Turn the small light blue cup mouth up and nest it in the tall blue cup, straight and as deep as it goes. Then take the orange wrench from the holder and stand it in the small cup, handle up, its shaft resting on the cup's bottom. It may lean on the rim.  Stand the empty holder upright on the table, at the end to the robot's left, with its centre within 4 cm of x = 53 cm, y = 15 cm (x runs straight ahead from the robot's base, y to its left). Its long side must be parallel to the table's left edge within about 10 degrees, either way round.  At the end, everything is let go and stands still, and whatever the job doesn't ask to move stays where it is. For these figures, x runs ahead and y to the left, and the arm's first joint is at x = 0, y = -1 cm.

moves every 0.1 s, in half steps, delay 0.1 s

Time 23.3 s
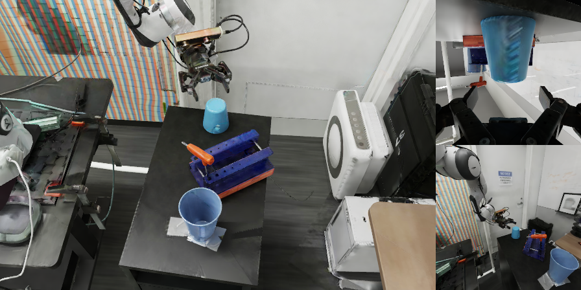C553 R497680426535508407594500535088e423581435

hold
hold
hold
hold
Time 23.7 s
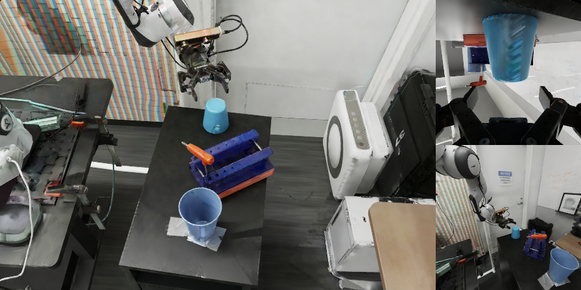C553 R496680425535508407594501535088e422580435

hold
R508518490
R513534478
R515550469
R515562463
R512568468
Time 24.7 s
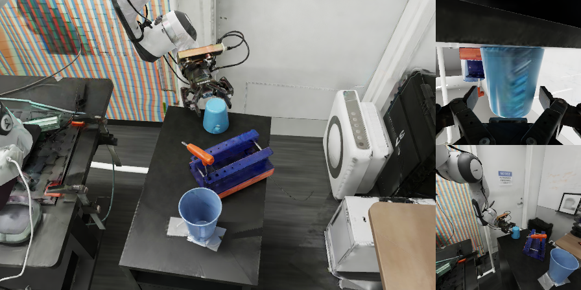C553 R499689418537508407593502537088e424585435

R507542502503506495500
R507530502503506495500
R507524502501506496500
R504516501501504496500
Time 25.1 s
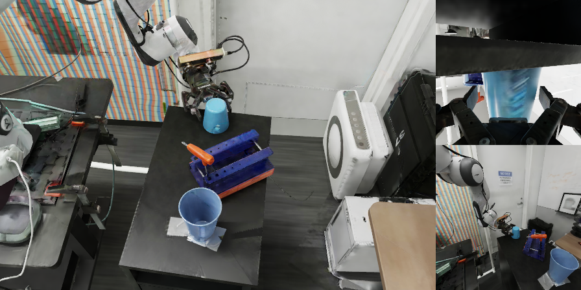C553 R499693419536509407593502537088e425589435

R502510501501504496500
R502510499501504496460
R502510499501504496460
R502510499501504496460
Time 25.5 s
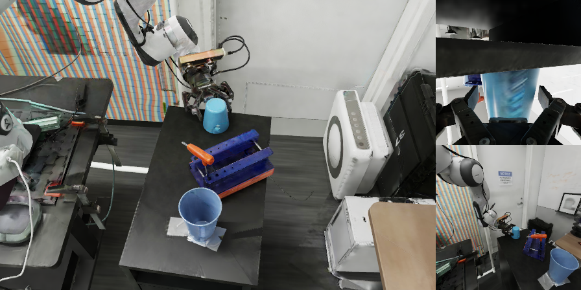C553 R499693419536509407593502537081e425589435

R502510499501504496460
R502510499501504496460
R502510499501504498460
R499510498499504498460
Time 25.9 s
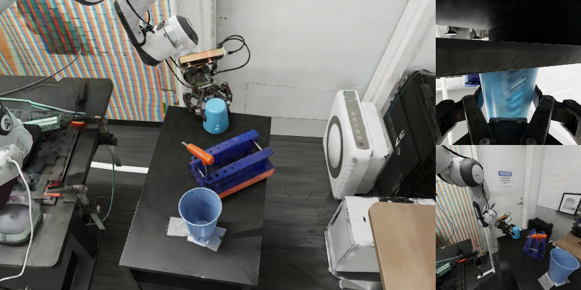C553 R500693419536509407593501536069e425589435

R498510499
R496510499
R496510499
R496510499
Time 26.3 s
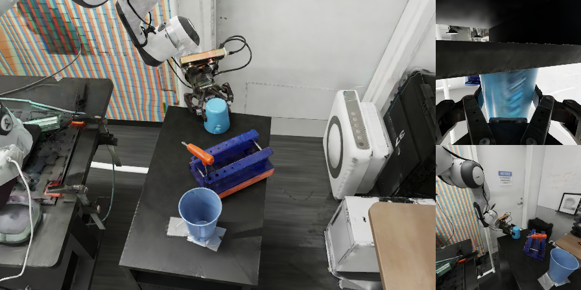C553 R500693419535507407594500535069e425591435

R496486499
R496462499
R496442501
R496422501
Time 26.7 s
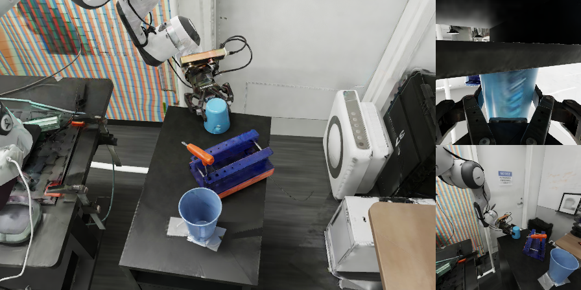C553 R500693419534508406594500535069e426590435

R496424499
R491434496
R488448493
R485460490
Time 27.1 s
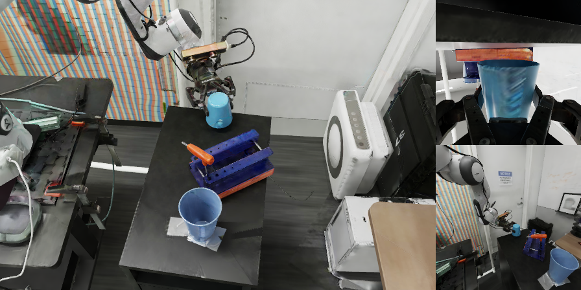C553 R501688420535509407594498535069e425587434

R485466491
R488474493
R492482494
R495492497
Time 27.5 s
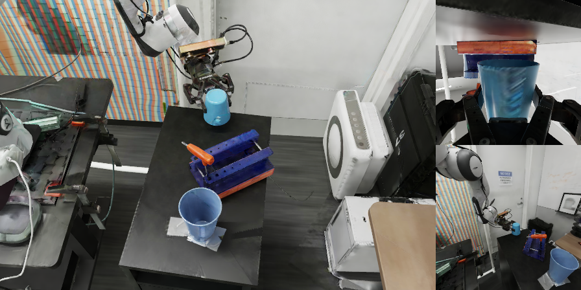C553 R500684419535509407594500535069e424582433

hold
R502506501
R505506503
R505506503
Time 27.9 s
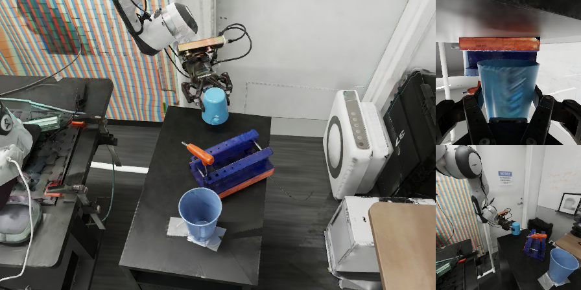C553 R499682418535508407594501535069e424581433

R505506503
R505506503
R505506503
R505506503
R505506503
R507498502506502478490
R507492502513502457490
R509482502524504425490
R507474502530506403490
R505472503534506386490
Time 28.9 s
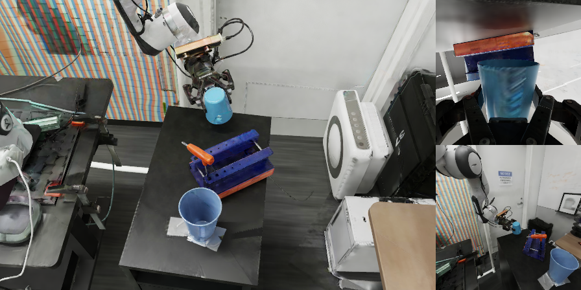C553 R500681418535507407592479533069e424581434

R503472503538506376490
R501476502539506374490
R499482502540504371490
R497488503540502371490
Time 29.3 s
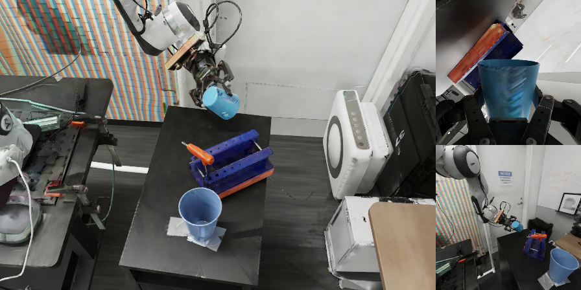C553 R502678418535504406564426521069e422581436

R497492503542500371490
R497496503542500371490
R496500501542500371490
R496502501540500371490
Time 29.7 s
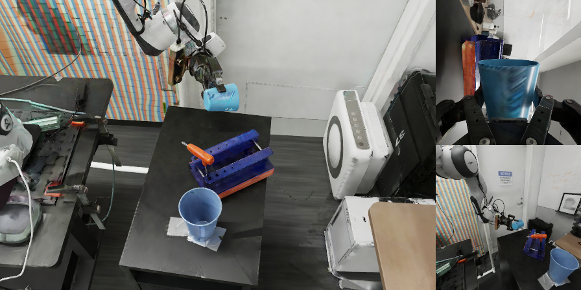C553 R502677418536501407507400502069e420581438

R496504501540500371490
R499508502541498373490
R499512504541498373490
R501530504543498373490
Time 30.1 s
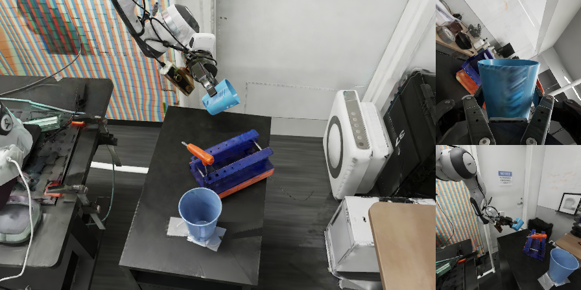C553 R501677418535498406446418482069e419583441

R501548504545496372490
R501554504542496383490
R501556502536496393490
R501552502525498423490
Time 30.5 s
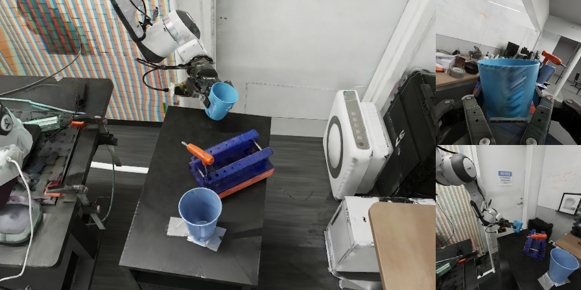C553 R502682418535498406411468468069e418588443

R501548504517498446490
R501546504510498468490
R501544504506500482490
R501538504501500489490
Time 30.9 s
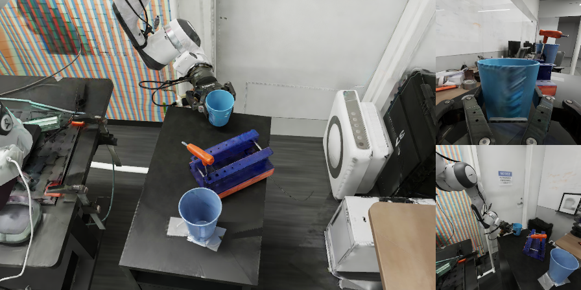C553 R502689418535497406406496465069e418594445

R499534504500500494490e491540515
R499524502e491528513
R499514502
R497506503
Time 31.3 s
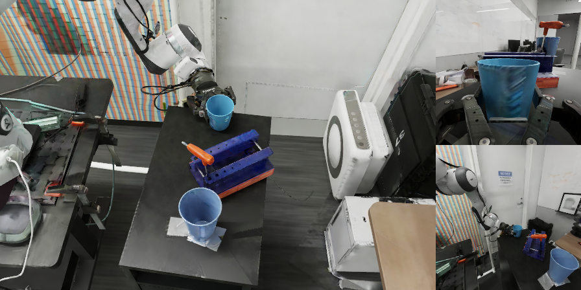C553 R502693418535497406406498465069e418599445

R497504503
R498504501
R498504501
R498504499
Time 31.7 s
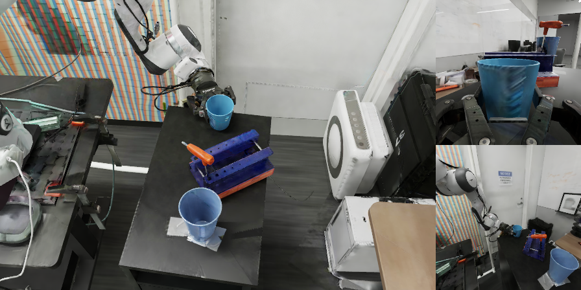C553 R502693418535497406406499465069e417599446

hold
hold
hold
hold
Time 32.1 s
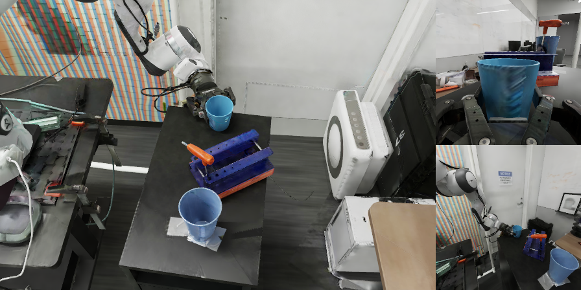C553 R502694418535497406406499465069e417600446

hold
R500498500500500500520
R500498500500500500520
R500498500500500500520
R500498500500500500513
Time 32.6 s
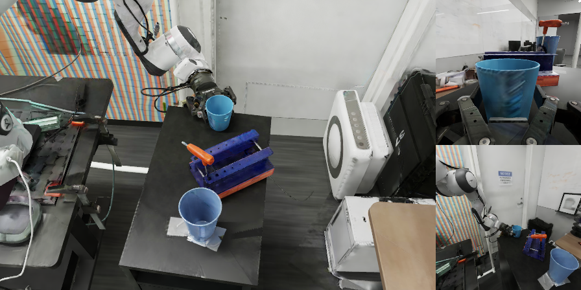C553 R502694418535497406406499465081e417600446

hold
hold
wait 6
R490490525
R480480549
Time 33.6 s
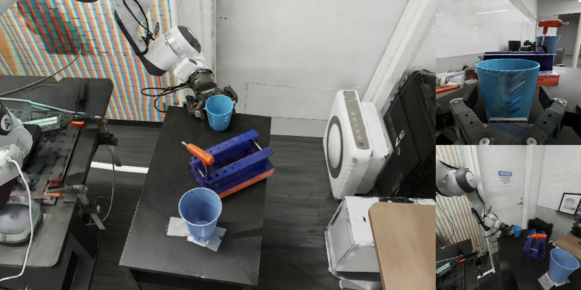C553 R502694418535497406406499465088e417600446

R474464565511500503495
R469452570523502508495
R471446555544502519484
R478444533562502529489e490310447
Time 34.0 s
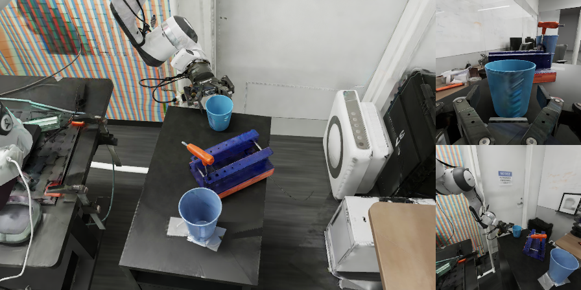C553 R500691427536502407407502464082e415595447

R480444510576500536479e491280413
R480442493583500540489
R475446482585500541478
R470452479585498541489
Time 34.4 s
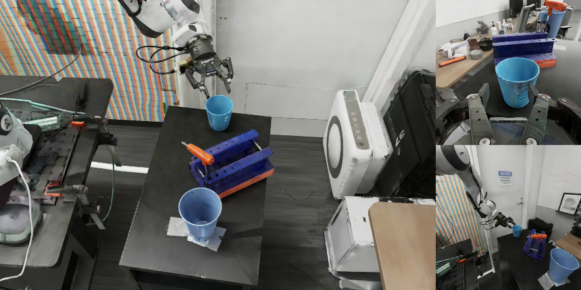C553 R501685433533538414406503466060e414573440

R469460475583492540479
R469466475581488539490
R468474473573474543485
R472478472566460545495
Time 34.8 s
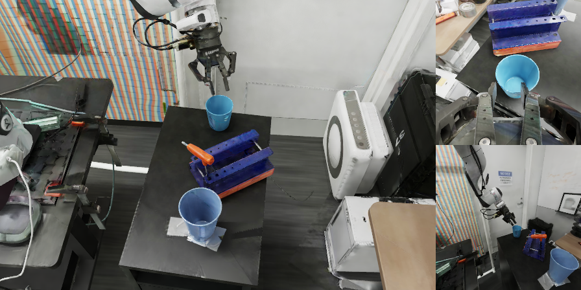C553 R501680431523575438406501465038e413551420

R476484471561450544490
R480488470561446542494
R485492469558446540490
R491494465555446537495
